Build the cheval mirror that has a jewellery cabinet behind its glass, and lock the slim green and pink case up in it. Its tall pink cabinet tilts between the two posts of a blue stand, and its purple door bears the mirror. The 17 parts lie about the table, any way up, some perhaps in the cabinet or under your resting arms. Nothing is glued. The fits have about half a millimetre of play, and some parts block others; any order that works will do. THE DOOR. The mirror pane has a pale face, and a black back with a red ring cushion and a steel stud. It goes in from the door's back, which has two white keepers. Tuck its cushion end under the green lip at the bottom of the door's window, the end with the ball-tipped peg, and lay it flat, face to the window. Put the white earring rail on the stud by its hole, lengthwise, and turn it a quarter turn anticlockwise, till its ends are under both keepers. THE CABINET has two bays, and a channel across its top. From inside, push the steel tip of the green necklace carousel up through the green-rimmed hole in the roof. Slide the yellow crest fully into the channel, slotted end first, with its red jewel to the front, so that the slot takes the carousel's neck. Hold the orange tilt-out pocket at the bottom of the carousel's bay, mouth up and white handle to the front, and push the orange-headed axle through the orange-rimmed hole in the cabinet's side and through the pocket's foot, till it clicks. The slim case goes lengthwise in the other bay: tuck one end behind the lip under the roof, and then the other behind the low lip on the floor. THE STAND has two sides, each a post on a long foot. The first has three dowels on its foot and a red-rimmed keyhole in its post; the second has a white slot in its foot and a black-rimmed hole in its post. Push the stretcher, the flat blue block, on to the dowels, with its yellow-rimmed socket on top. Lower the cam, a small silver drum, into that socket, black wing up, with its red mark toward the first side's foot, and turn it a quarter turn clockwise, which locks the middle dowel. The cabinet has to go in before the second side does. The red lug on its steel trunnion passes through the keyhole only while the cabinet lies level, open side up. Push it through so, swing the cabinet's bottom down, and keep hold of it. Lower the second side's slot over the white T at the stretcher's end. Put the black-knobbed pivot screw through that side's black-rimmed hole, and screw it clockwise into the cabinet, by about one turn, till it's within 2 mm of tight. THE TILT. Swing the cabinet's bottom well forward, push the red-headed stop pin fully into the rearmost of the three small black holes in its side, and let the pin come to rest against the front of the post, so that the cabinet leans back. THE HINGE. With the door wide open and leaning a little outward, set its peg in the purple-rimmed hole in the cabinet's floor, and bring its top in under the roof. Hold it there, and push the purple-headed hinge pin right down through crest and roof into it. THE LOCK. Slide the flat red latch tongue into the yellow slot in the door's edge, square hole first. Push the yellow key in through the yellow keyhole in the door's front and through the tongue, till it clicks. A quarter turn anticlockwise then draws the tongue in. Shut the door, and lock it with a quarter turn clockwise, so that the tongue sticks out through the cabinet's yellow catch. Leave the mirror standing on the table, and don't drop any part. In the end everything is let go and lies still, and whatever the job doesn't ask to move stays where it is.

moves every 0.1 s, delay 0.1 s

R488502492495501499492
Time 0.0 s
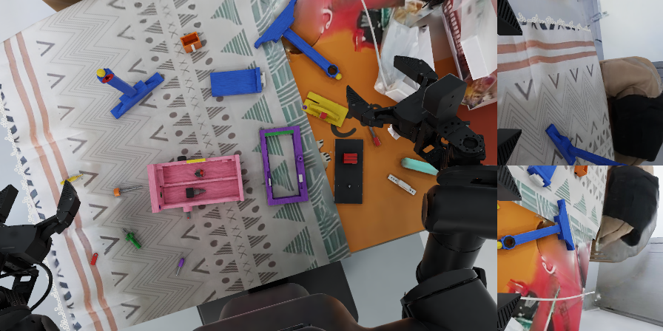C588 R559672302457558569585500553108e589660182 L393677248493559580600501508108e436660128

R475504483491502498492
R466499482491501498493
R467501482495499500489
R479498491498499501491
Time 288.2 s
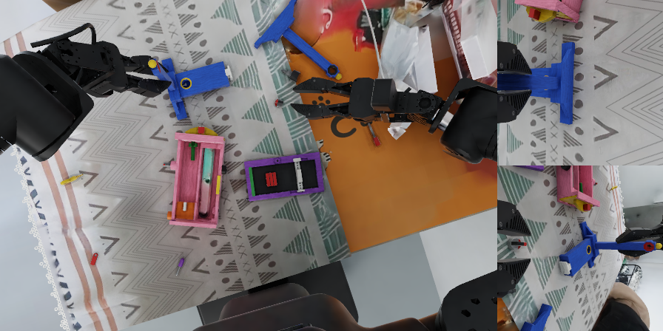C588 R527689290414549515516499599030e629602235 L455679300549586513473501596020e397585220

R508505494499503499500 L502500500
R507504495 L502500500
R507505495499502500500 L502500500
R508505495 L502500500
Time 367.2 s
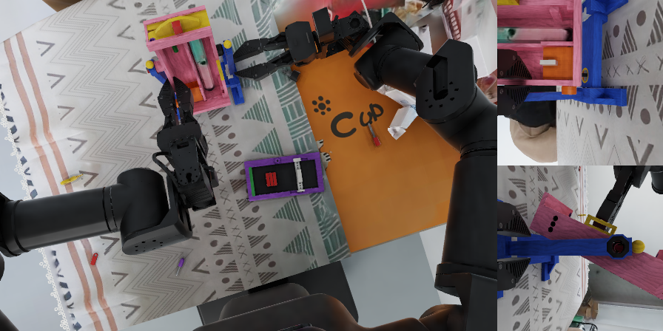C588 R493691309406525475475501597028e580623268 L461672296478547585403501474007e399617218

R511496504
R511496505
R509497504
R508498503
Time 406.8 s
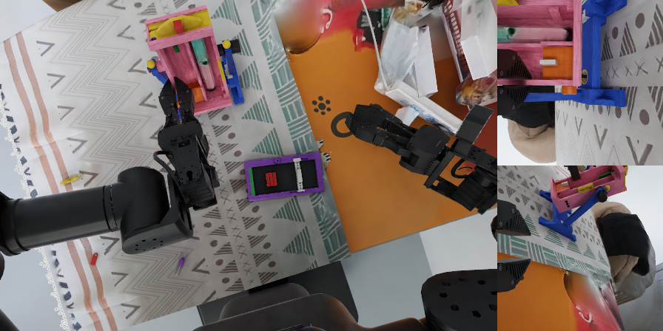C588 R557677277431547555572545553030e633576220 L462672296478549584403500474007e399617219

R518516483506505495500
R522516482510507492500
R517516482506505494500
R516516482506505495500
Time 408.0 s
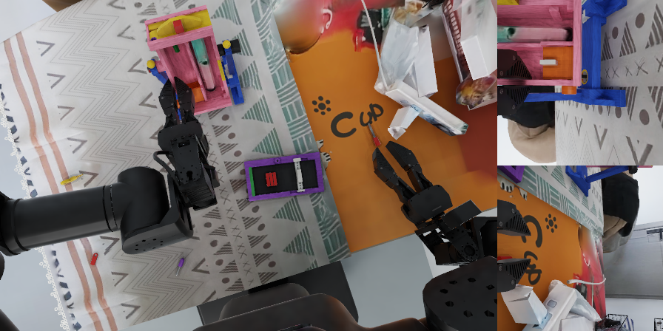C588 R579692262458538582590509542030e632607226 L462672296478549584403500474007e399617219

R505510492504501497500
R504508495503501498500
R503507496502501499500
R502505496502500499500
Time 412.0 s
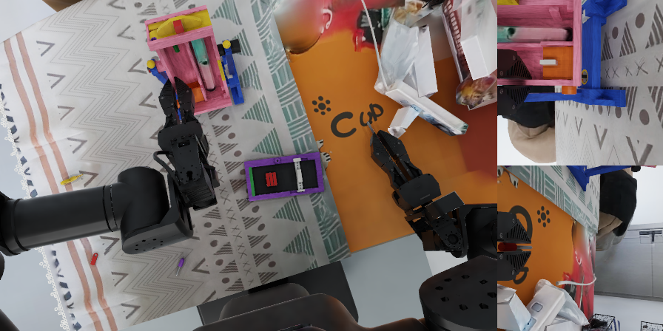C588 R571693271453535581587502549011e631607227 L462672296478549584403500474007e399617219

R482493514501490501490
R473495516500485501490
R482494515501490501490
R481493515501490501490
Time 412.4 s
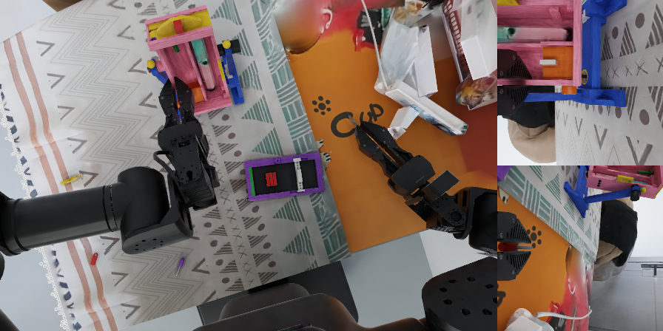C588 R563691276440534573578503563011e632603227 L462672296478549584403500474007e399617219

R472494515500485501490
R481492516501490501490
R481493516501490502490
R473494515500485502490
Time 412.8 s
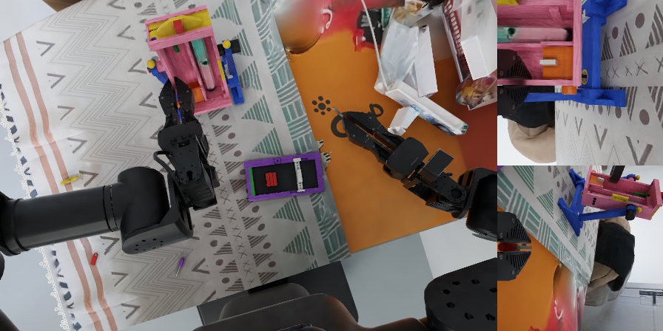C588 R553690280427534559564505577011e632601228 L462672296478549584403500474007e399617219

R480493516501490501490
R480493516501490501490
R472494515500485501490
R479493516501490501490
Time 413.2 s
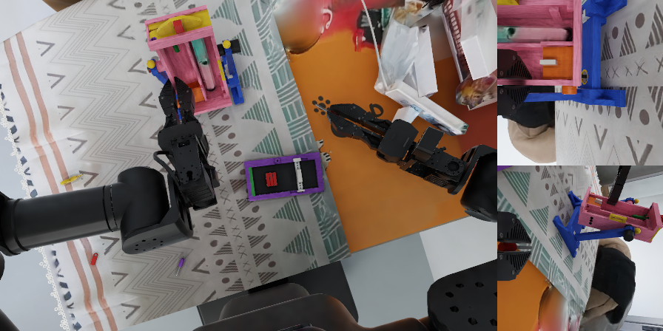C588 R543689285416534543547507588011e631602229 L462672296478549584403500474007e399617219

R478492517501490502490
R472495515500485501490
R478492516501490501490
R478492517501490502490
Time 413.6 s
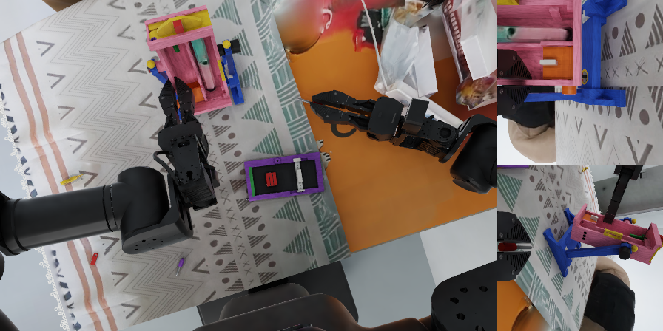C588 R534686290410532529533507594011e629605233 L462672296478549584403500474007e399617219

R472495516500485502490
R477493517501489502490
R478492517501489502490
R473495516500485501490
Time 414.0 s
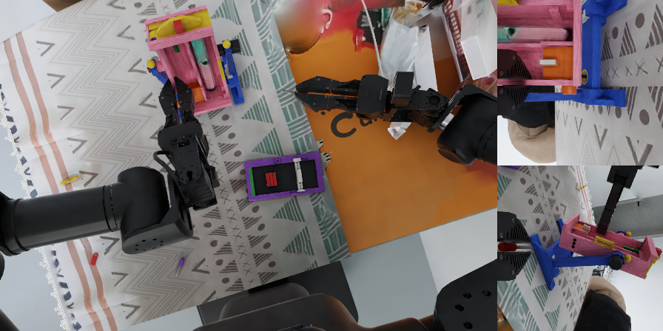C588 R526686293406531510513509599010e625610239 L462672296478549584403500474007e399617219

R476492517501490502490
R476491517501490502490
R473495515500485501490
R476492516501490502490e480520515
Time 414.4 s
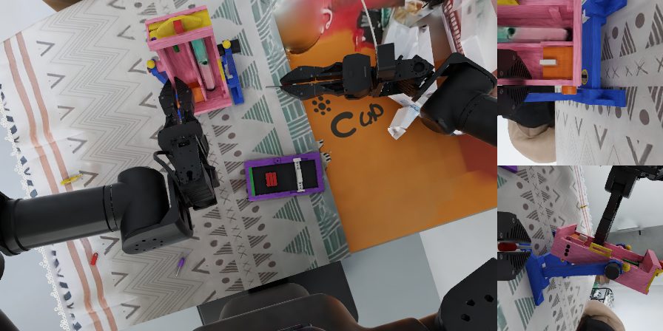C588 R515684298405530490493510599010e618616246 L462672296478549584403500474007e399617219

R479493515501492502490e480518512
R480497511500491501490
R478495512500491501490
R483494511501493501490
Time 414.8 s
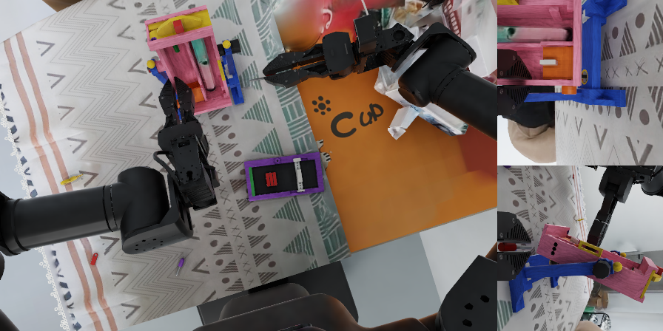C588 R507682302407528477479510597011e610622252 L462672296478549584403500474007e399617219

R486497507501497501490
R487498503
R489499500500499501490
R491498500
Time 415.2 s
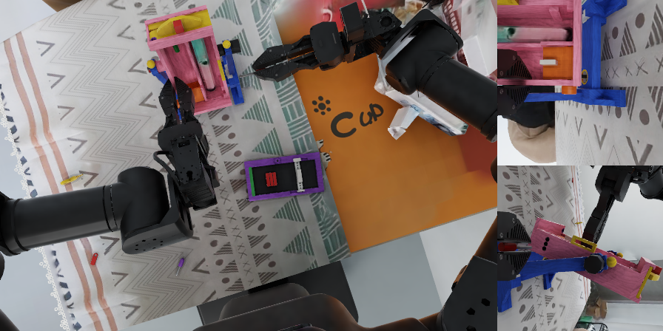C588 R503682303407528475476509597011e605624255 L462672296478549584403500474007e399617219

R492499500
R492499500500499500490
R492499500
R492499500
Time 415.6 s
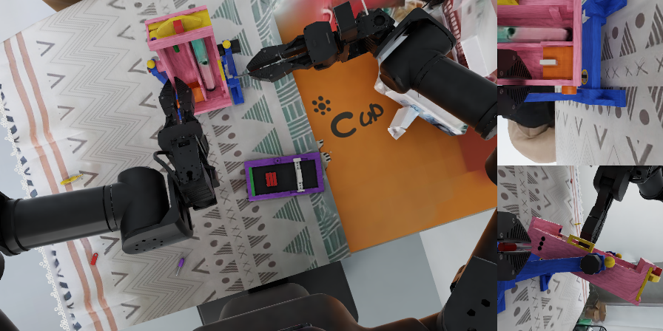C588 R500681303408527473475509596011e603625256 L462672296478549584403500474007e399617219

R496500500
R498500500
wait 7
R498499500
R496499499
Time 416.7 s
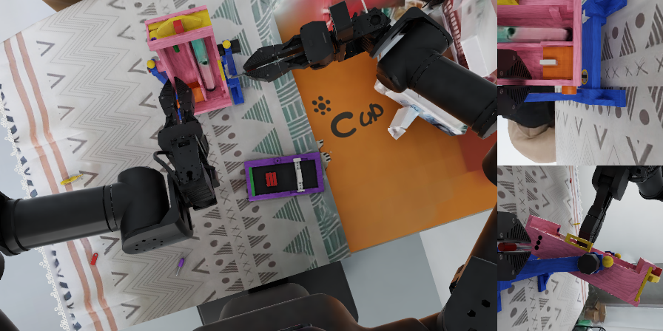C588 R499681303408528473475509596011e603625256 L462672296478549584403500474007e399617219

R494499498
R494500497
R496500498
hold
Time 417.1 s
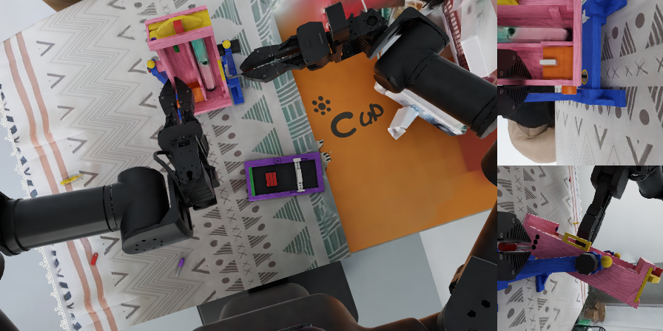C588 R497681302408527473475509596011e602625257 L462672296478549584403500474007e399617219

hold
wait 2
R499499499
hold
hold
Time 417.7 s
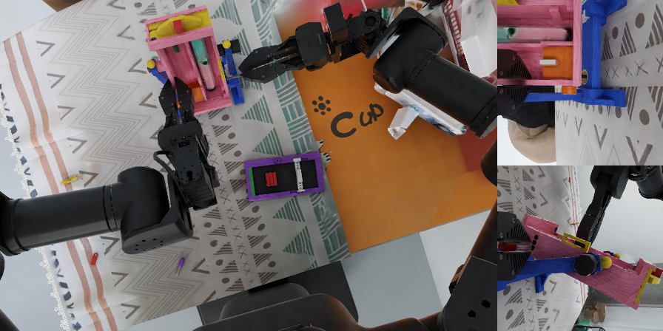C588 R496681302408527473475509596011e602625257 L462672296478549584403500474007e399617219

hold
hold
hold
R501501501
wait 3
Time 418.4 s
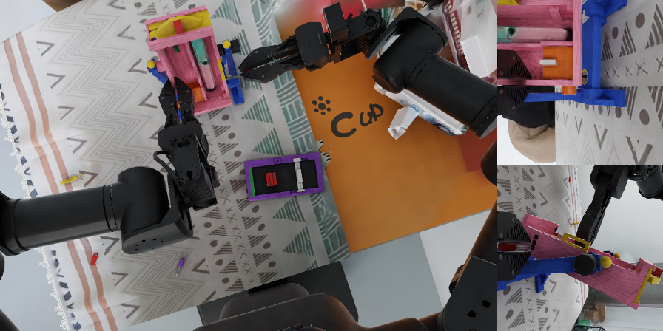C588 R497681302408528473475509596011e602625257 L462672296478549584403500474007e399617219

hold
hold
hold
R500499499500500501490
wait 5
R497500500
R495500500
R494500500
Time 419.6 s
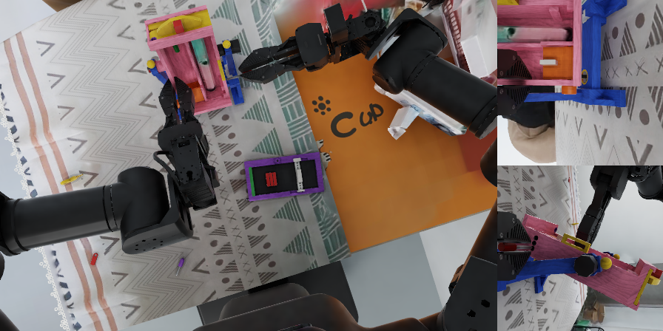C588 R496681302407527473475509596011e602626257 L462672296478549584403500474007e399617219

R495500500
R497500499
R498500499
hold
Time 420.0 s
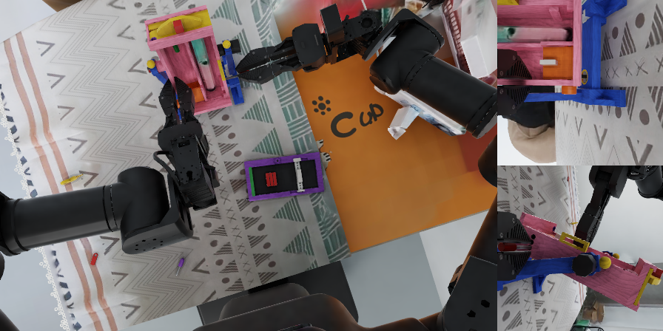C588 R495681302407527473475509596011e601626257 L462672296478549584403500474007e399617219

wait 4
R497500499
R495500499500500501490
R493500498
R493500498500501501490
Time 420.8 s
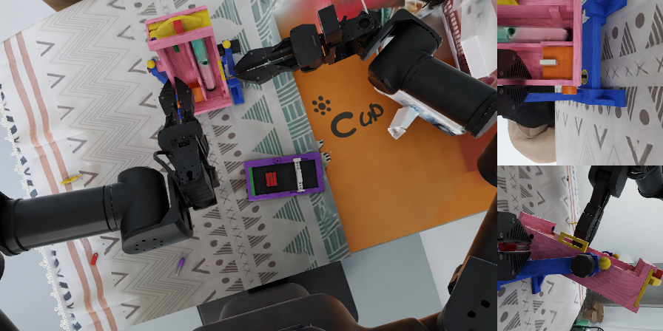C588 R493681301407526473475509596011e601626257 L462672296478549584403500474007e399617219

R495500499
R496500499
R497500499
R497499499
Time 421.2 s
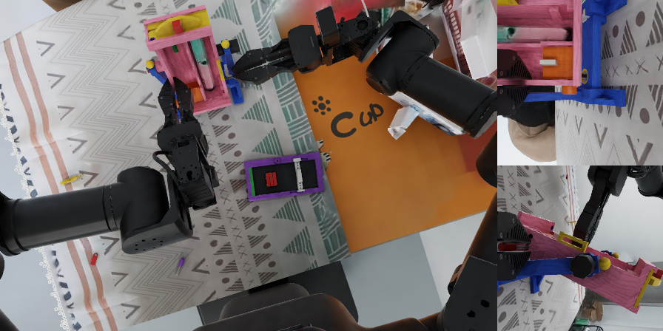C588 R493681302407526474476509597010e601627257 L461672296477549584403500474007e399617219

R497500498
R497500498
R497499499
R497499499
R497500498
R497500498
R497499499
R497499499
R497500498
R497500498
R498500499
R500500500
R500500500500500501514
R499500500500500501510
R499500500500500500508
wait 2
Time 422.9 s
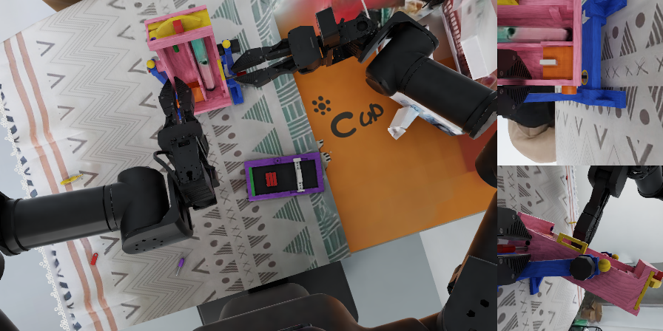C588 R492681301407526474475509596019e601626257 L462672296478549584403500474007e399617219

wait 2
R508497504
R516495506
R514496505
R512496505
R512496503
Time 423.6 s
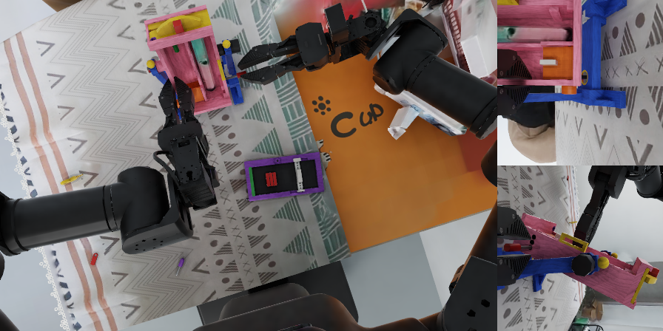C588 R497680302407526474475509596019e603625256 L462672296478549584403500474007e399617219

R514496505
R511497504
R509497503
R509497503
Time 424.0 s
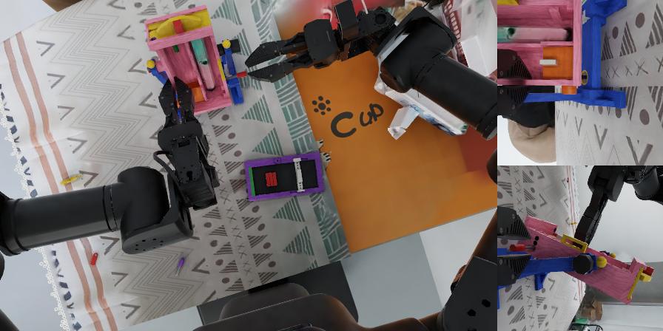C588 R501679304407526474476509597019e604624256 L462672296478549584403500474007e399617219

R509497503
R508498503
R507498503
R505499502
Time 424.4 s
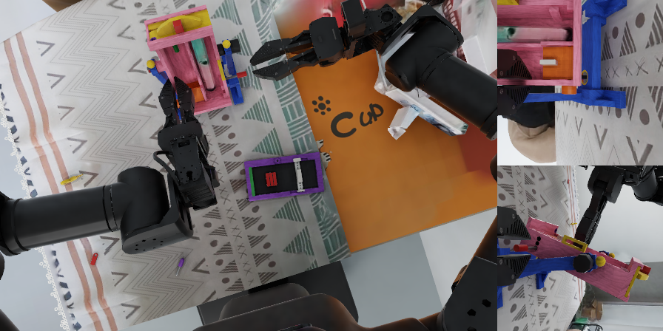C588 R503678304407526474476509597019e605624255 L462672296478549584403500474007e399617219

R503499501
R502499500
R502499500
R502499500
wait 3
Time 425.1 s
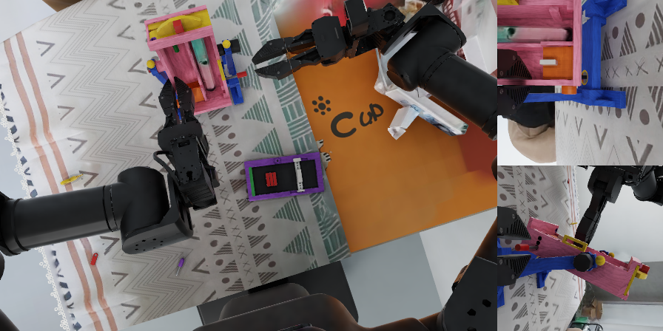C588 R504678305407526474476508597019e605624255 L462672296478549584403500474007e399617219

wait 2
L500500502504500501493
L499501503507500502493
L499502504508500502493
L499501504508500502493
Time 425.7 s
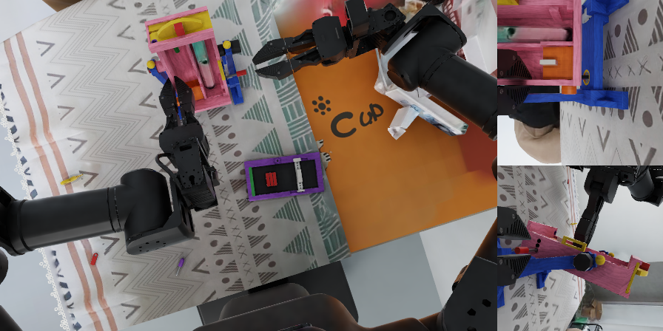C588 R504678304407526474476508597019e605624255 L462672297477541588403500475007e400619218

L498501504508500502493
L498501504507500502493
L499501502504499501493
hold
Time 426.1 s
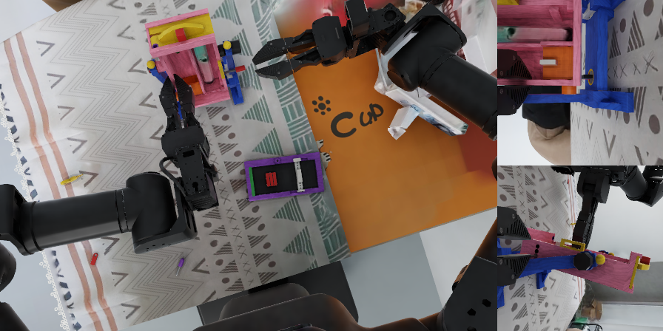C588 R504678304407526474476508597019e605624255 L461672298477533592403500475007e401622218

hold
hold
hold
L499500501500500500514
L499500501500500500512
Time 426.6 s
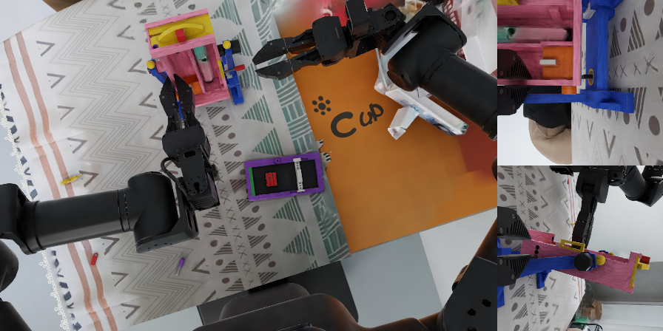C588 R504678305407526474476508597019e605624255 L461673298476533591403500475008e401623218

L500499501500500500510
L499498501
L499498501
L499498502
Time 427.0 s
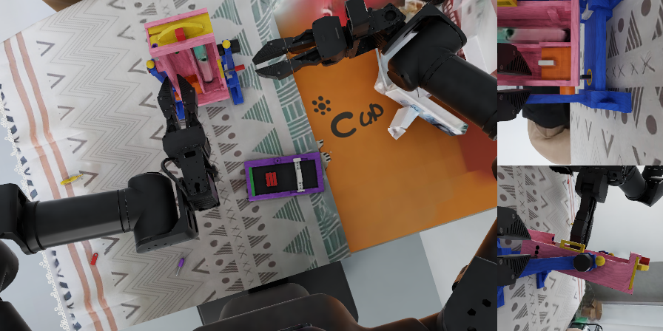C588 R504678305407526474476508597019e605624255 L461673297476533591403500475018e401623218

L499498502
L502494490
L505490480
L504493485
L503493487
L502492486e497508493
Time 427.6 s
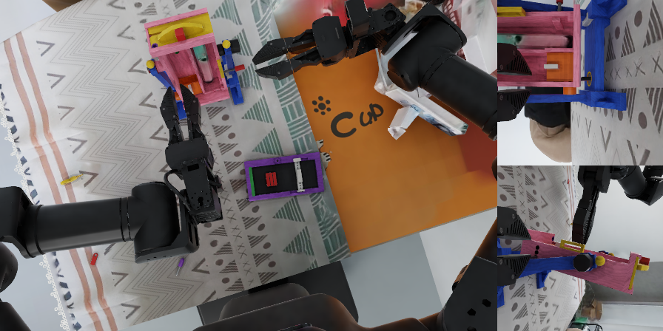C588 R504678305407526474476508597019e605624255 L463670291476533591403500475018e401624217

L503493486e497510492
L501494489
L501494492
L501495494
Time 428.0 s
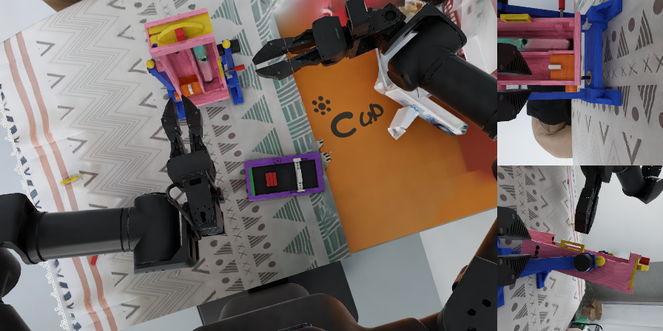C588 R504678305407526474476508597019e605624255 L465669285477533591403500475018e400626215

L501496495
L500496495e499509493
L501496495e499511491
L500496496
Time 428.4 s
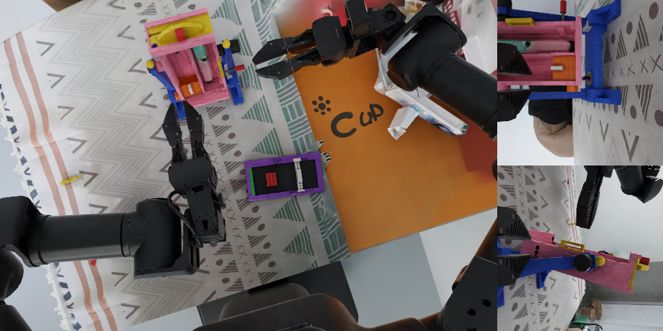C588 R504678305407526474476508597019e605624255 L465668282477533591403500475018e400627214

L500496498
L499496500
L498497501
L498497502e499503497
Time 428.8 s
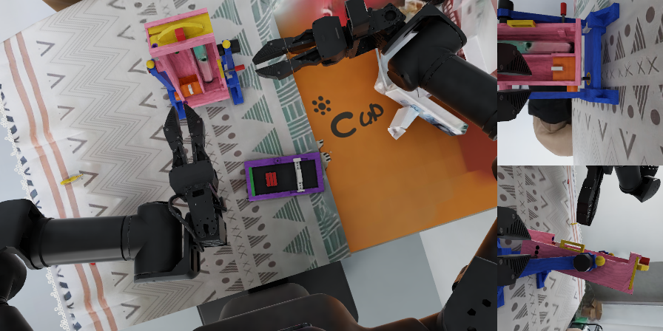C588 R504678305407526474476508597019e605624255 L466667281477533591403500475018e400629213

L498497502
L499497502
L499497502
L499497502
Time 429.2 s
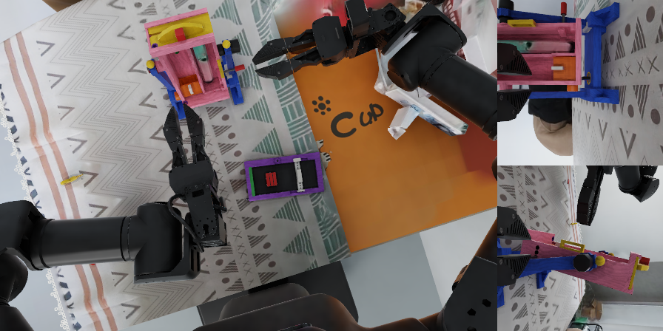C588 R504678305407526474476508597019e605624255 L466667281476533591403500475018e399629212

L499498502
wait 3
L486494501499501498500
L472488501497502495500
L466483502496502494500
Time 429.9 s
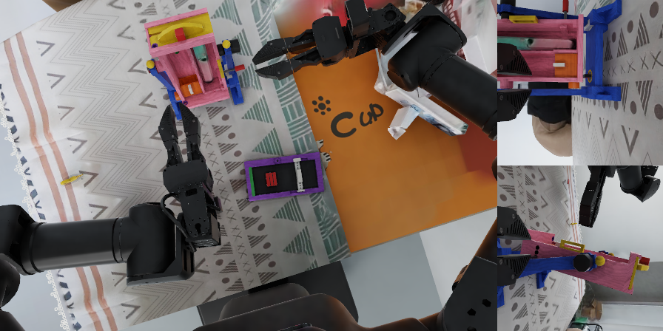C588 R504678305407526474476508597019e605624255 L460666282479536591403503477018e394626208

L480487502498501496500
L479487502498501496500e482487475
L473488500496502494500e476482464
L465482501497501494500
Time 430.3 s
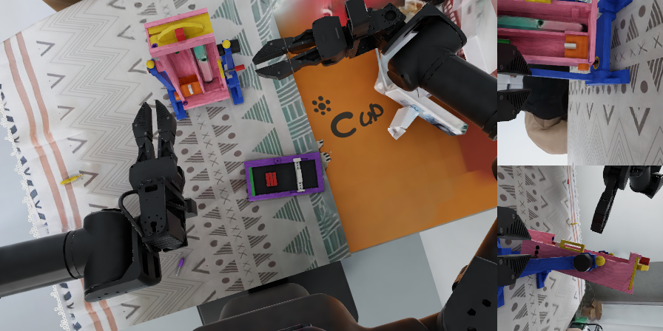C588 R504678305407526474476508597019e605624255 L450661282485543589403509479018e384618197

L480487501498501497500
L479486502498501497500
L473487501496502495500
L466482503498501495500
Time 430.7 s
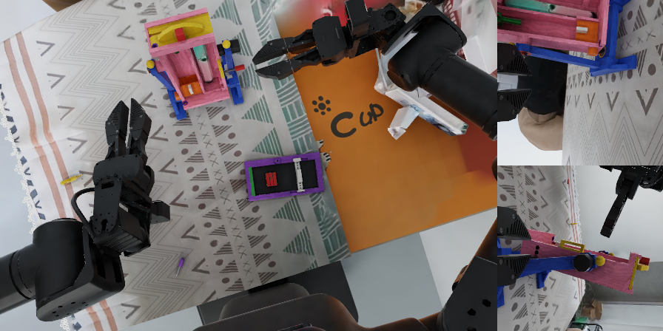C588 R504678305407526474476508597019e605624255 L440657282490549586403514481018e378610184

L478486503499501497500
L481489502499500498500
L483491502498501497500
L482491502499500498500
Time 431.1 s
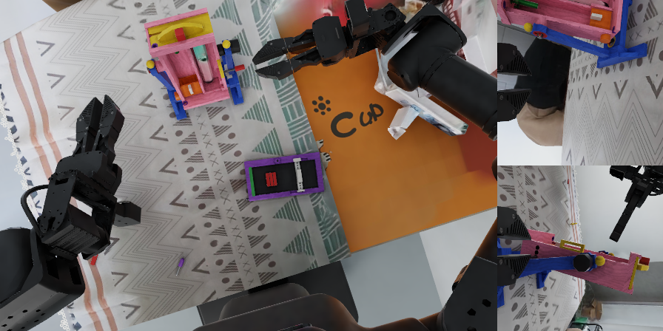C588 R504678305407526474476508597019e605624255 L432653282495553585403519483018e375604173

L485492502499500498500
L489495501
L489494502500500499500
L492496501
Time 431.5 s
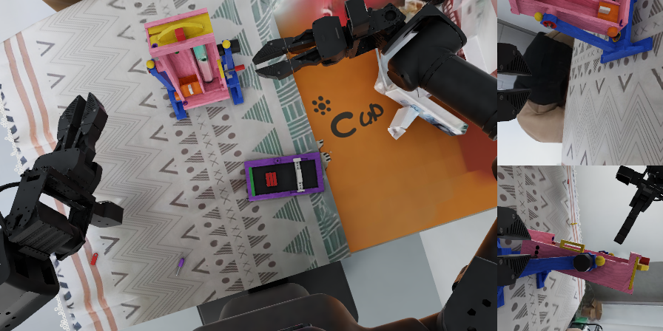C588 R504678305407526474476508597019e605624255 L427651283497554584404521483018e375602168

L492496502499500499500
L493497501
L492495502500500499500
L495497501
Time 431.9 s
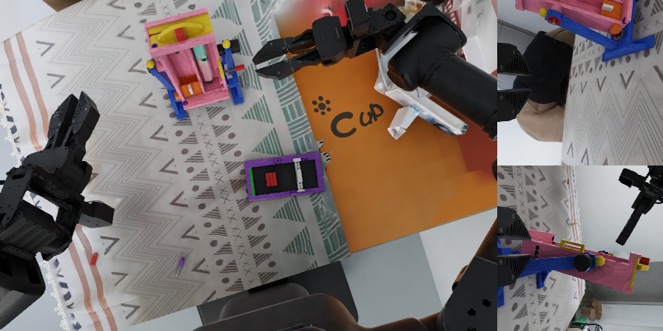C588 R504678305407526474476508597019e605624255 L425650283498555584404522483018e374601166

L496498501
hold
hold
hold
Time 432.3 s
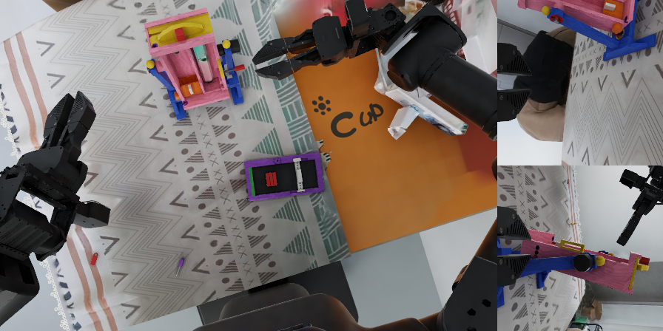C588 R504678305407526474476508597019e605624255 L424649283498555584404522483018e374601165

hold
R494503486500497500500
R488505473501493500500
R485507465501491500500
R484506464501491500500
R484507463501491500500
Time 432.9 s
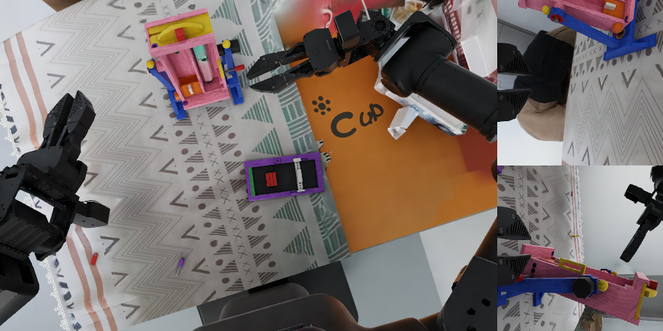C588 R499680293410527465466507594019e605624255 L424649283498555584404522483018e374601165

R484506464501491500500
R484506464500491500500
R484506464500491500500
R485507464501491500500e495510497
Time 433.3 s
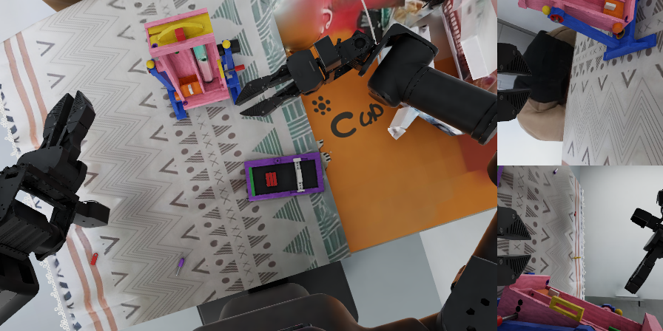C588 R494682279415528455455506589019e604626255 L424649283498555584404522483018e374601165

R485507464501491500500e495511497
R484505464501491501500
R484504464501491501500
R484505464501491500505
